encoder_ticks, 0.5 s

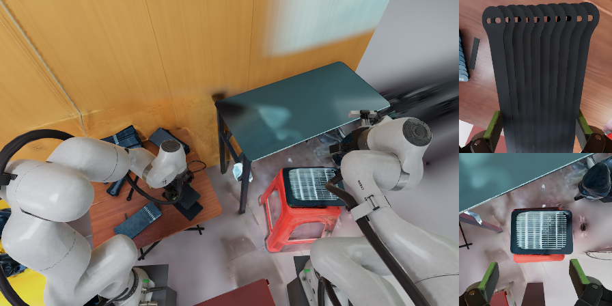R joints -4 -63 -8 -161 -2 126 -6, 347 -446 389, 47 2 -88, -1 -100 -2, 91. L joints 39 11 -63 -149 19 147 -86, 373 192 69, -6 4 -100, 72 -69 -7, 88. Camera -152 -7 1140, 57 -3 -82, -6 -100 -1
2004,1337,1954,222,2023,3477,1978,91,2486,2168,1330,358,2267,3726,1069,88

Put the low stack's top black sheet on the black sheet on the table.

2004,1337,1954,222,2023,3477,1978,91,2371,2230,1454,333,2417,3785,952,77
